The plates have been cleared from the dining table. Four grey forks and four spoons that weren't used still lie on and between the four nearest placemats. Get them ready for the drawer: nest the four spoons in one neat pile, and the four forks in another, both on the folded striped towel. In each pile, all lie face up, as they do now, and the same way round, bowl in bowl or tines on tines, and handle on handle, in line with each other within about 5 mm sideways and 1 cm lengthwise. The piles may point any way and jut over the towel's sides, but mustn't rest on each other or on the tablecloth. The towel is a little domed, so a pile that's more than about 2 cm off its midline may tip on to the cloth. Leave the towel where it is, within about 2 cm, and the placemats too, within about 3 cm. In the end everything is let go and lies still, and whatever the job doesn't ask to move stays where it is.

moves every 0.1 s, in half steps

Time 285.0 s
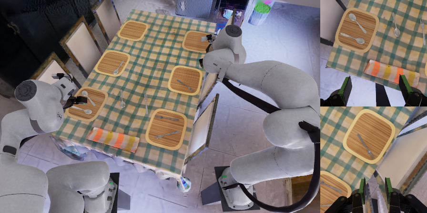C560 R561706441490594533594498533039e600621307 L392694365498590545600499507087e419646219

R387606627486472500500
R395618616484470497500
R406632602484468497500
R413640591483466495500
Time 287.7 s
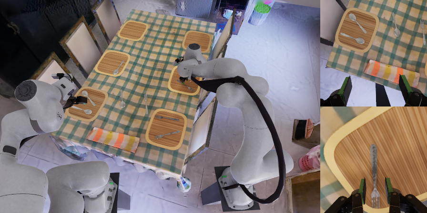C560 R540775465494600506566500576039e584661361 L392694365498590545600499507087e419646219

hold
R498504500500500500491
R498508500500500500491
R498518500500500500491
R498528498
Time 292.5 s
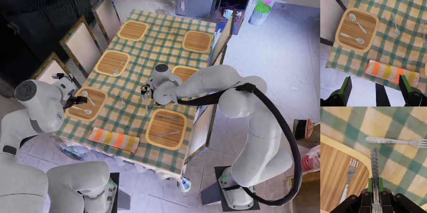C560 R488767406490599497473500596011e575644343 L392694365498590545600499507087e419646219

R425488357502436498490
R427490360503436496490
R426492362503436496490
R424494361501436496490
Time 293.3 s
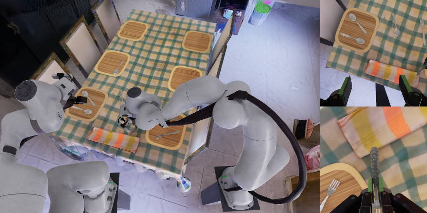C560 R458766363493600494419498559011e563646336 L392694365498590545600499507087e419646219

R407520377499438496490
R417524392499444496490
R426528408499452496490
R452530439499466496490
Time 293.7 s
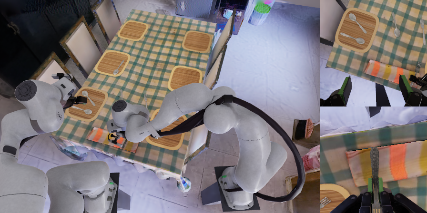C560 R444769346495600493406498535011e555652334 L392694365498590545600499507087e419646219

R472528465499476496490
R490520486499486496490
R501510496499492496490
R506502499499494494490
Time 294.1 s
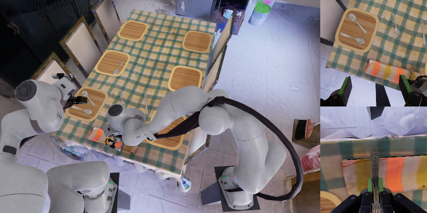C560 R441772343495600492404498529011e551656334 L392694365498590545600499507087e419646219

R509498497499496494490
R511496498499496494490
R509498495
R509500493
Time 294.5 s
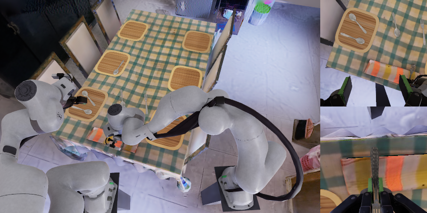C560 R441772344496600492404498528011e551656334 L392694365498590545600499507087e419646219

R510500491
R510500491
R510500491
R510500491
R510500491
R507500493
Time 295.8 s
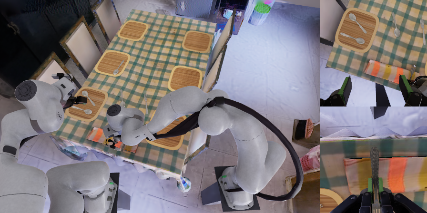C560 R442772342498600492404500526011e550656334 L392694365498590545600499507087e419646219

R496530487
R496540489
R495548495
R493540503
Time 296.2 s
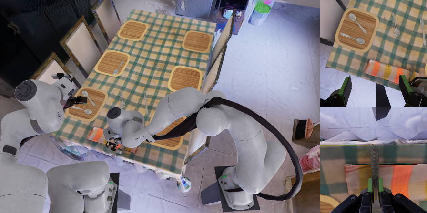C560 R442777340500599490403502526011e549658334 L392694365498590545600499507087e419646219

R493532507
R492518509503504505490
R492508509503504505490
R492504509505502505490
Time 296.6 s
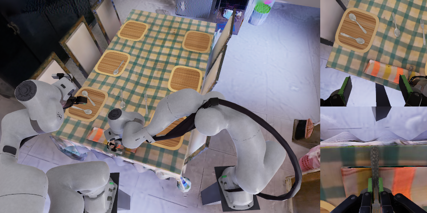C560 R442780340499599489403502526011e548660335 L392694365498590545600499507087e419646219

R495502507504502503490
R495502507
R495502507
R497504506
R497504506
R497504506
R497504506
R497504506
R497504506
R497504506
R497502504
hold
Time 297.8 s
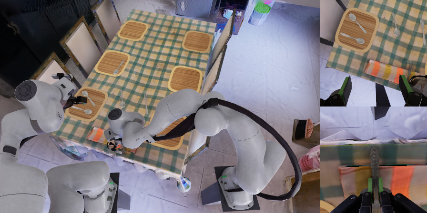C560 R442780341498600491403501526011e548660335 L392694365498590545600499507087e419646219

hold
hold
hold
R500500500502502500528 L507506505498500502460
R500500500502502500528 L513514508496498501460
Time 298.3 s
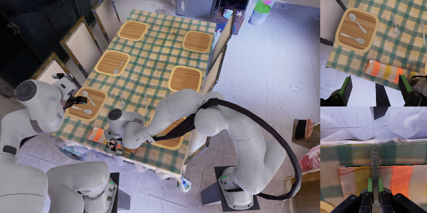C560 R441780341498600491404500527016e548660335 L392694365498590544600499507078e419645220

R502500498500500500528 L532534524489498502460
R502500498500500500519 L552552537484498501471
R504488501500500500507 L577576558478498498487
R504476501 L597594573472498495493
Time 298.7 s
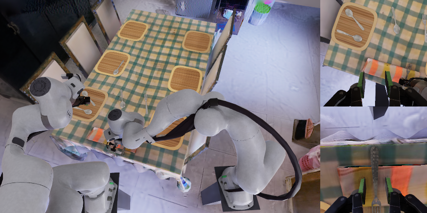C560 R441780341498600491404500527039e548660335 L399701369496592538600501508040e419640226

R521456520498510500500 L611606586466498494500
R540438537498520502500 L616608593465496494500
R578418566494536501500 L619604599463496494500
R611408584489550502500 L621604602463496492500
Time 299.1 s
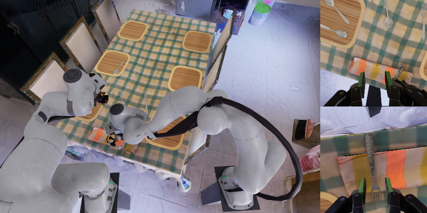C560 R443774349495600492407499538039e552655335 L415717378496597523600502508040e417626248

R637398590487560502500 L621604602461496491500
R649396588487564504500 L621606602463496492500
R653394577489566504500 L623606602463496492500
R651392566489568506500 L623608600463494492500
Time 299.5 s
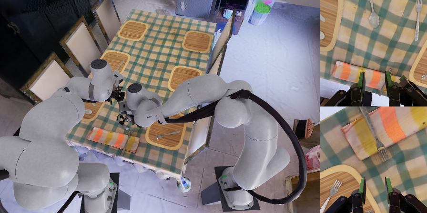C560 R461759366489599489425499566039e568642335 L432733391498600506600502508040e417620279

R650392558491570507500 L622608596463494492500
R649392554493572507500 L620610594461494493500
R650392548495574507500 L616610593462496496500
R651392544495574507500 L614612595462496496500
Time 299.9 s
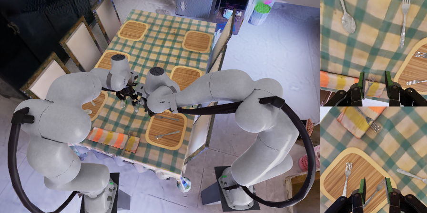C560 R479743379480598490454500589039e582630325 L449749402503599488600498510040e418626309

R654392538497574508500 L606614593464496498500
R654392535499576508500 L600614592465498500500
R660394527499576508500 L585606582471498501500
R663394522499578508500 L571596571477498502500
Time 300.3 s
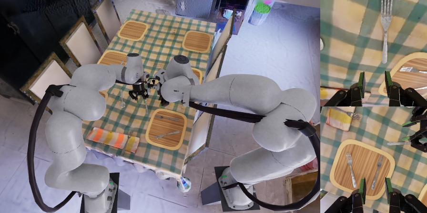C560 R499727388473596498491500600039e591622306 L464766412506596472599497511040e422641334

R666396512499578508500 L545572554485498504500
R667400508500578510500 L524550539491500505500
R669404498502578511500 L508522526495500505500
R667410494502578513500 L497504516497500508500
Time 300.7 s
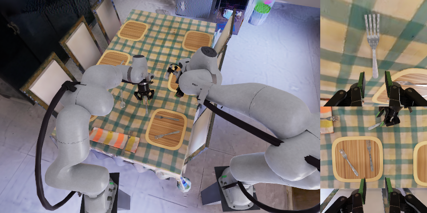C560 R522711394470595511530499595039e596620285 L470775416507594467599496511040e424652343

R671418485504576513500 L494494511499500508500
R672424479504576513500 L494492509499500508500
R673432473506574513500 L495494507499500506500
R672438467506574511500 L495496505499500506500
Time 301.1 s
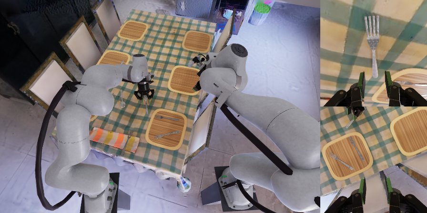C560 R548699396473593525564499576039e598624265 L470775417507594466599497511040e424652344

R673448459508572512500 L493498505499500506500
R676456455509572510500 L493498505499500506500
R681468450509568508500 L493498505499500506500
R686476447510566504500 L493498505499500506500
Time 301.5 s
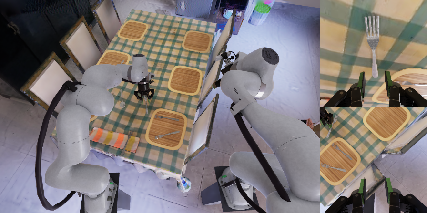C560 R574691393479590537588500548039e595633249 L470775417507594466599497511040e424652344

R687486441510564502500 L493498505499500506500
R683494438508562501500 L495500505499500506500
R663504439508554501500 L499502506
R642508441506546501500 L501504504
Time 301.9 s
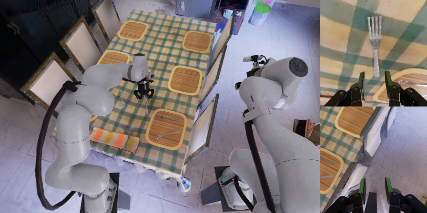C560 R600689387491588546598500520039e588641240 L469774417505594466599499511040e425653344

R602512450504532501500 L502504502
R570512459504524501500
R536510470502514500500
R518508477500508498500
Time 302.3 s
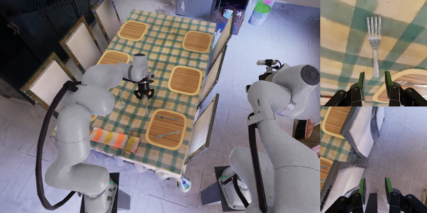C560 R611689384496588548600501508039e583645237 L469774418505594466599499511040e425653344

R509506481
R505506483
R505506483
R505506483
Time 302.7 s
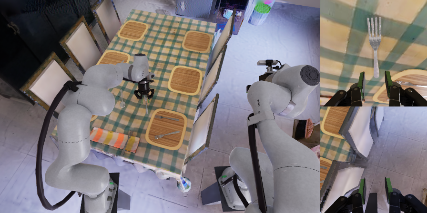C560 R611690383496588548600500508039e583646237 L469775418504594466599500511040e425653344

R505506483
R505506483
R505504485
R504502487
R501500492
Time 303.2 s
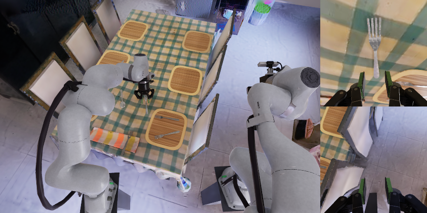C560 R612690382497587548600500507039e582647235 L469775418504594466599500511040e425653344

R501500496
hold
hold
L500502498500500500490
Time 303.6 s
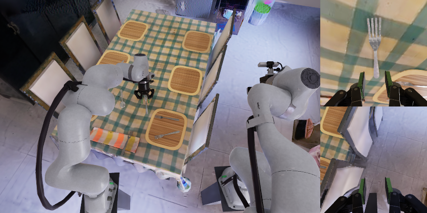C560 R612690381497587549600500507039e582648235 L469775418504594466599500511040e425653344

L501506494500500500490
L504516489500500500491
L505526483
L505534483
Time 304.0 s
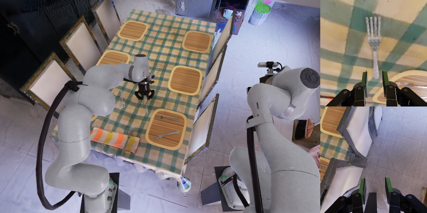C560 R612690381498588548600499506039e581648235 L470776417504594465599500511030e425654345

L505540485
L502536488
L499530492
L499522494
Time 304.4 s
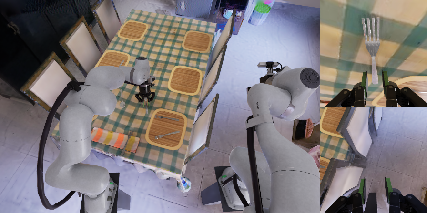C560 R612690381498588548600499506039e581648235 L470781416504593464599500511030e426656346

L497516493
L499514496
L499514496
L499512496
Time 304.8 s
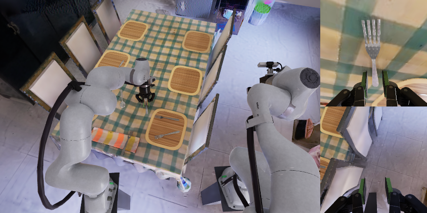C560 R612690381498588548600499506039e581648235 L470782416504593464599500511030e426657346

L499512496
L499510496
L499508496
L499506496
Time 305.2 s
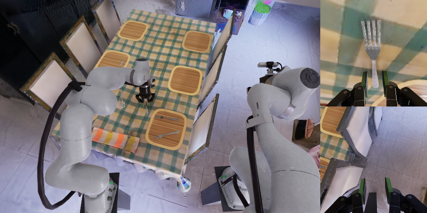C560 R612690381498588548600499506039e581648235 L470783416504593464599500511030e426657347

L499506496
L497504493
L497500493
L497500493
L497500493
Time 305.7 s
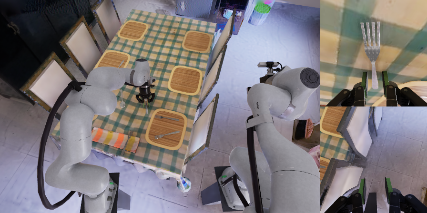C560 R612690381498588548600499506039e581648235 L470784416504594465599500511030e426657347

L497500493502500500470
L497500493502500500470
L497498493502500500471
L493494491502500500488
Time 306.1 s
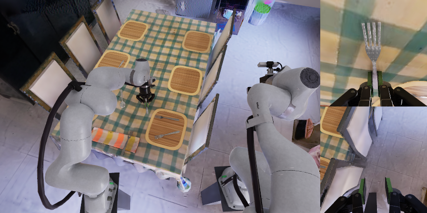C560 R612690381498588548600499506039e581648235 L471783416504594466599500511011e426657347

L493494491502500500489
L493494491502500500489
L493484491
L493474491
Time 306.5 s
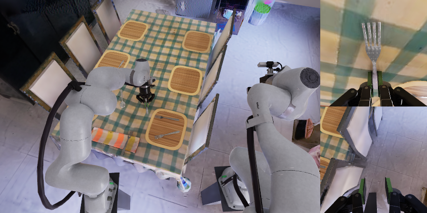C560 R612690381498588548600499507039e581648235 L471783416504594466599500511011e426656346

L492446478
L487418467500502500490
L477406421500510500490
L466402379498516500490
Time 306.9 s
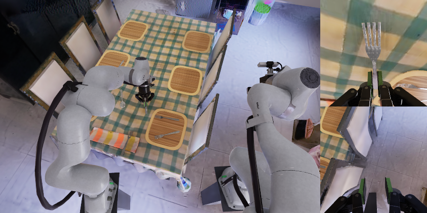C560 R612690381498588548600499507039e581648235 L469776412502594467600501509011e425650341

L459414337496522497490
L452428315497526495490
L450446307497526493490
L450458307499526492490
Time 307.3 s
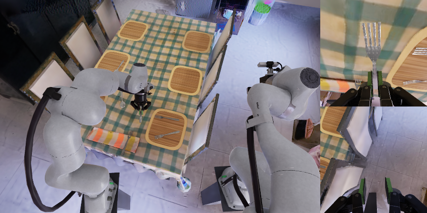C560 R612690381498588548600499507039e581648235 L463768389495594466600504497011e423635325

L452468307499526492490
L455472310500526490490
L457480314500524490490
L458486320499524492490
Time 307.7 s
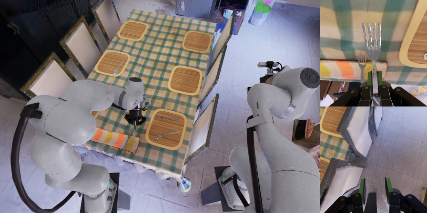C560 R612690381498588548600499507039e581648235 L456767361491593465599503483011e422625306

L462496345501522492490
L468504367503518492490
L483510410504514490490
L494512442502508490490
